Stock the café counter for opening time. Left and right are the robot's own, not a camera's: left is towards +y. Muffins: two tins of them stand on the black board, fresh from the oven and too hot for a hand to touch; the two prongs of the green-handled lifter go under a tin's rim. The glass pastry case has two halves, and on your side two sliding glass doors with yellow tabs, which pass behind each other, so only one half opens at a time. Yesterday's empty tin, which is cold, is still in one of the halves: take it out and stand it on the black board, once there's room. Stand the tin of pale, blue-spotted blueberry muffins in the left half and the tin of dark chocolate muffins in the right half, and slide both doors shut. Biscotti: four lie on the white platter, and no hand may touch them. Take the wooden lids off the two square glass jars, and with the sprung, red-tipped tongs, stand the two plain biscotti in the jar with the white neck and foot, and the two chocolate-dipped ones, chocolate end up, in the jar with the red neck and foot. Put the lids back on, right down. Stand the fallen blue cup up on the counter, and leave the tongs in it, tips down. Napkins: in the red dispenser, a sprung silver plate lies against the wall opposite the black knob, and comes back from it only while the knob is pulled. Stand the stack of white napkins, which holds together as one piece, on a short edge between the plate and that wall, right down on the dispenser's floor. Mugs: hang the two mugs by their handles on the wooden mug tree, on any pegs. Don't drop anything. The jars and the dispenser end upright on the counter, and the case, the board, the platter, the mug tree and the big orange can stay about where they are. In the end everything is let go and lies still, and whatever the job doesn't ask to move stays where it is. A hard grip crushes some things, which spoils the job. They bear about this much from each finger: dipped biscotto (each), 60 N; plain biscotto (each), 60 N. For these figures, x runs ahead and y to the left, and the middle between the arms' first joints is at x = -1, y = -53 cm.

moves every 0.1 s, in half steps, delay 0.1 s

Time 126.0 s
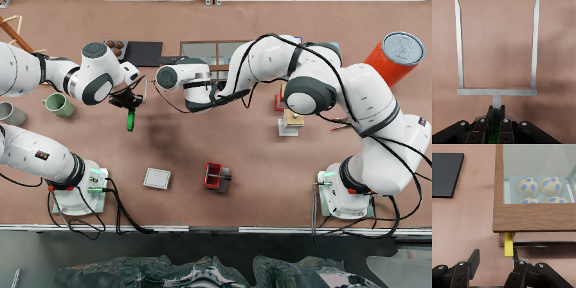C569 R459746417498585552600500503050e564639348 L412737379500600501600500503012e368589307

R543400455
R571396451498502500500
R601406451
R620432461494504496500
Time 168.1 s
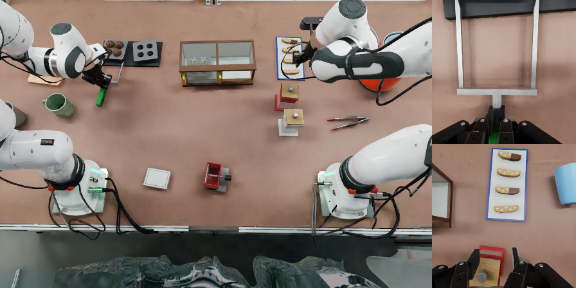C569 R586710414499597526600500503050e629589303 L370755418500600501599500489012e363598348

L500500540
L501502542
L501504544
L501504546
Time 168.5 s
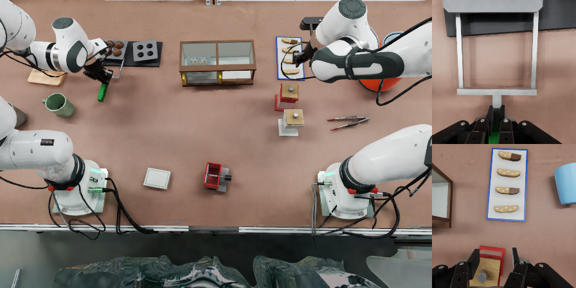C569 R586710414499597526600500503050e629589303 L371755424500600502599500489012e363599351

L501502550
L501502552
L501500550
L501500546
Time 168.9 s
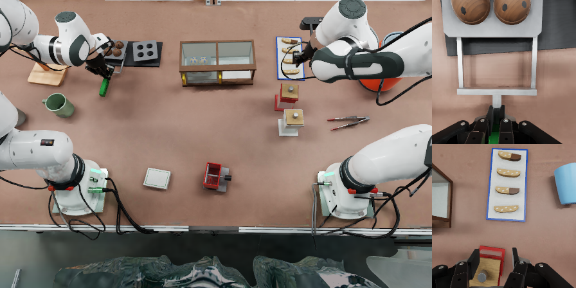C569 R586710414499597526600500503050e629589303 L372755431500600501599500489012e363602354

L500500538
L498500524
L496500520
L496500516
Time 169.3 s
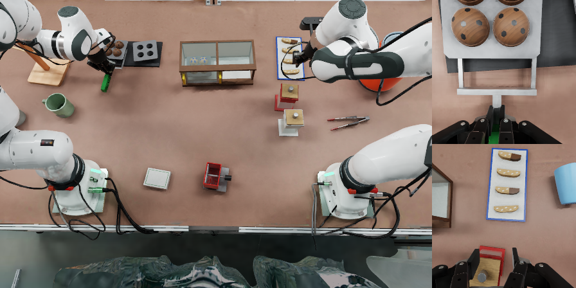C569 R586710414499597526600500503050e629589303 L372755437500600501599500489012e363604358

L496498518
L496498520
L498498520
L496498516
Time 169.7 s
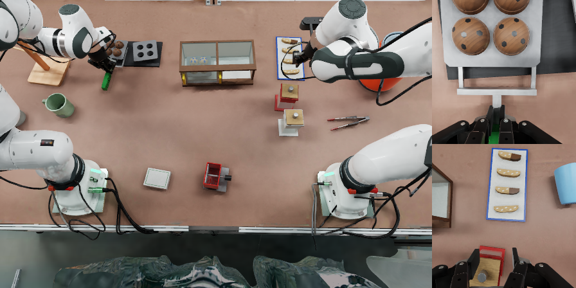C569 R586710414499597526600500503050e629589303 L373755440500600501599500489012e363605359

L496498510
L496498504
L494498502
L494496500
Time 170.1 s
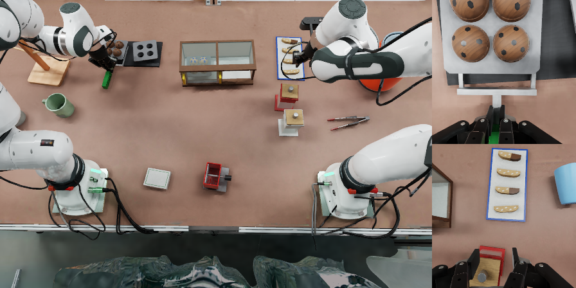C569 R586710414499597526600500503050e629589303 L373756441500600501599500489012e363605360

L496496500
L498496500
hold
hold
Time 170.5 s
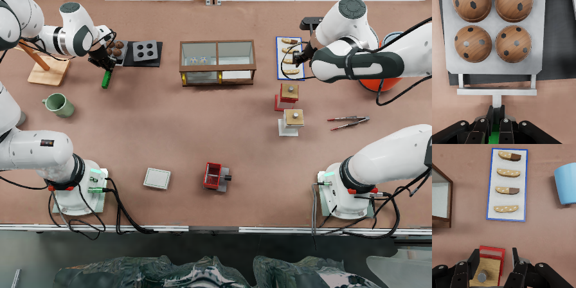C569 R586710414499597526600500503050e629589303 L372756442500600501599500490012e363605360

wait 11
L498484498
L500472498
L498460494502500500490
L500452488
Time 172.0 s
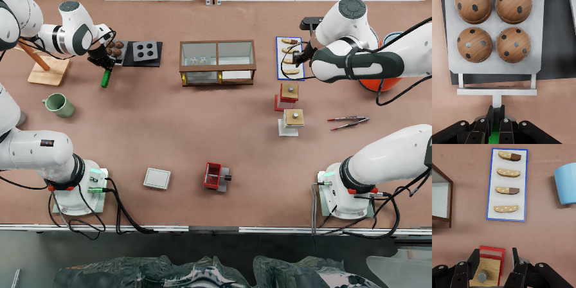C569 R586710414499597526600500503050e629589303 L372753442500600501599501490012e363604358

L497460458
L495470426
L497482430
L495486416
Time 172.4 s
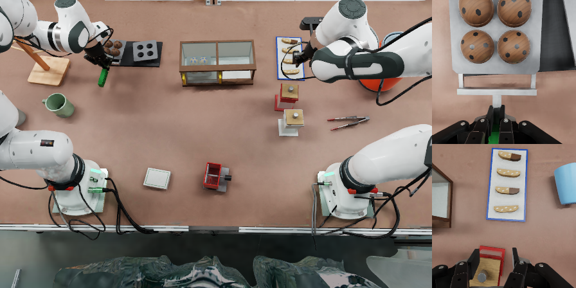C569 R586710414499597526600500503050e629589303 L371749438499600501599501489012e363601354

L495486414506500496490
L497488434508500496490
L495486426508500496490
L493484420506500496490
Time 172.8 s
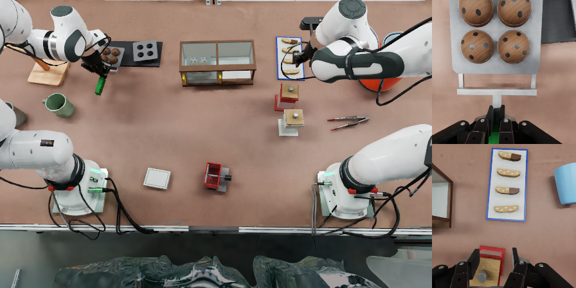C569 R586710414499597526600500503050e629589303 L370748427498600500599502489012e364597346

L493484438506500496490
L491484428506500494490
L491482422508500494490
L493484438508500494490
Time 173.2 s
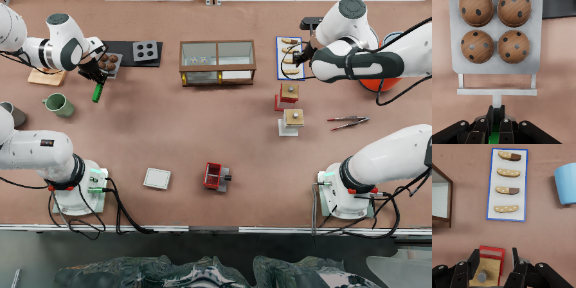C569 R586710414499597526600500503050e629589303 L369747417498600499599502489012e364594339

L509484432508500496490
L523482428508500496490
L525484442508500496490
L545486445508498496490
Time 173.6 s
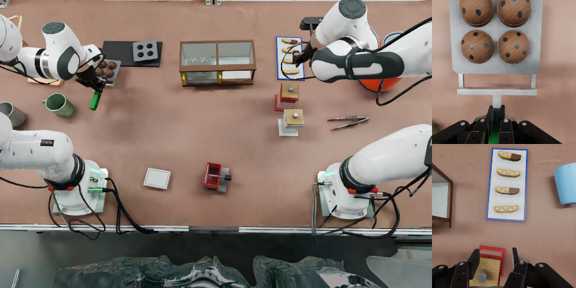C569 R586710414499597526600500503050e629589303 L370746406499600499599501488012e364592332

L563486449508498496490
L569488457508496496490
L579490457508496496490
L583490457508496496490
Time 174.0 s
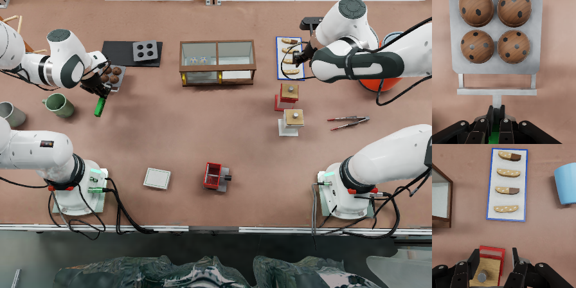C569 R586710414499597526600500503050e629589303 L377746399499600499599501488012e366590326

L578490459508496496490
L579490457508496496490
L581490457508496496490
L576490459508496498490
